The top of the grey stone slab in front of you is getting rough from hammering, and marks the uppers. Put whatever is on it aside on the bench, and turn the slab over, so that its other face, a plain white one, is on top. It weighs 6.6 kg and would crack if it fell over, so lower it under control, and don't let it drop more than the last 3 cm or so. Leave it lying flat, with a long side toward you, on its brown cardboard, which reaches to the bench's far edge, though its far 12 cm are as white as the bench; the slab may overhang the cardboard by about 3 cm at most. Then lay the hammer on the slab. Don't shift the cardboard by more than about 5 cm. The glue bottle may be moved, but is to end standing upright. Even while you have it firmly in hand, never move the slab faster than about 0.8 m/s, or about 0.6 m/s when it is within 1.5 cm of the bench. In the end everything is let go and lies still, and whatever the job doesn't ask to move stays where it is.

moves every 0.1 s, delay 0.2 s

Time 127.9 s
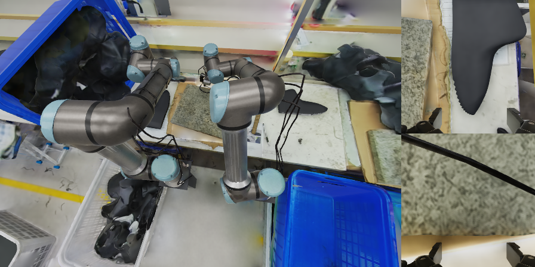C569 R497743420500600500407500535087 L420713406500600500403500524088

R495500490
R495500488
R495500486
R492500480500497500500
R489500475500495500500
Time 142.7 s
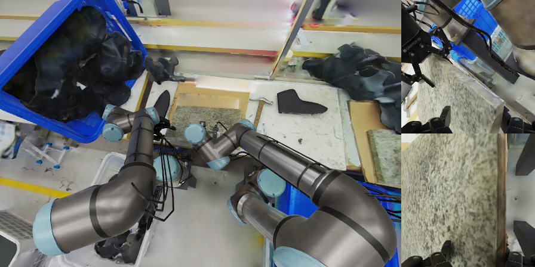C569 R484715324504596527489528405066 L444709329578561486441565452067

R499482510493500502490 L501486512492500500500
R499482510493500501490 L501486512492500500500
R499483511493500501490 L501487512492500500500
R499485509494500501490 L501489510493500500500
R499488508495500501490 L501491508495500501500
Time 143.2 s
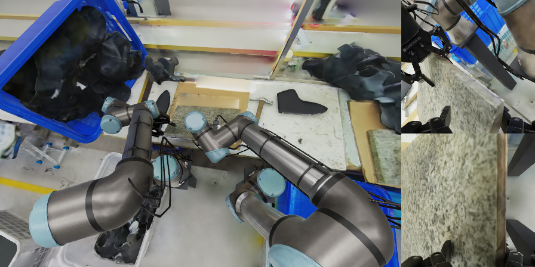C569 R484710327503598520488520403065 L444705332577561482440560447067

R499491506497500501490 L501494506496500501500
R499494505 L501497503
R499496504 L501498502
R499497503
R498497503
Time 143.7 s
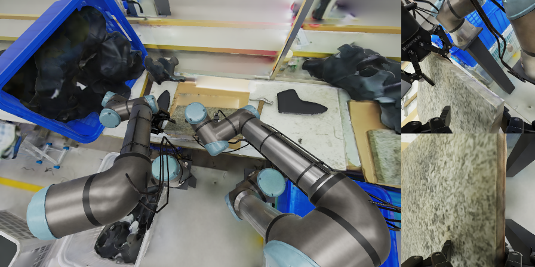C569 R484707329503599515488515402064 L445702334577560479440557444067

R498498502
R498498502
R498498502
R498498502
R498498502
R498498502
R498498502
R498498502
R498498502
R498497503500500501490 L500499501
R499495504499500501490 L500498502499500499500
R499492506497500501490 L501495505497500500500
R499489509495500501490 L501492508495500500500
R499486511494500501490 L501490510493500500500
R499484512493500501490 L501488512492500500500
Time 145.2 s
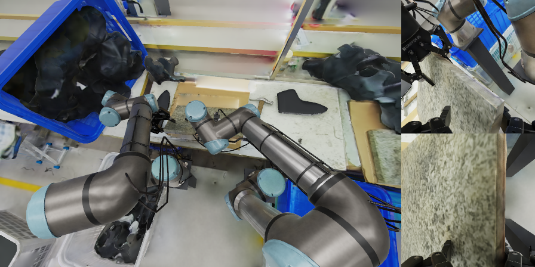C569 R484707329502599513488513402064 L445702335577560478439556444067

R500483514492500501490 L501487513491500501500
R500483515492500501490 L501486514491500501500
R500482515491500501490 L501486515491500501500
R500482516491500501490 L501486515491500501500
R500482517491500501490 L502486516490500501500
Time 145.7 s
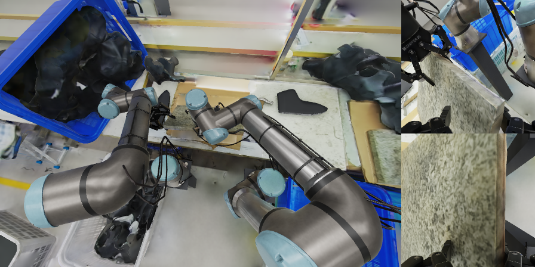C569 R484703332501600505488505401064 L445698338576559473439551439067

R500482517491500502490 L502486517490500501500
R500482518491500502490 L502486517490500501500
R500482519490500502490 L502486518490500501500
R501482520490500501490 L502486519489500501500
R501482520490500501490 L501486519489500501500
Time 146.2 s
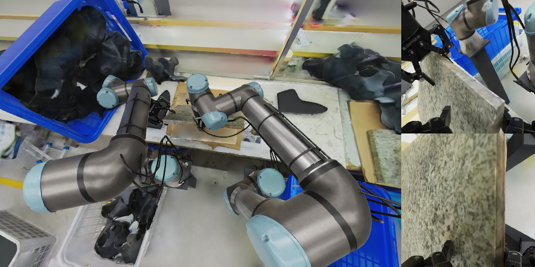C569 R485698336500600495488495401064 L446693343576557468439544435067

R501483521490500501490 L501487520489500501500
R501483521490500501490 L501487520489500501500
R501483522489500502490 L502488519489500501500
R501483522489500502490 L502489519489500501500
R501484523489500502490 L502490519489500501500
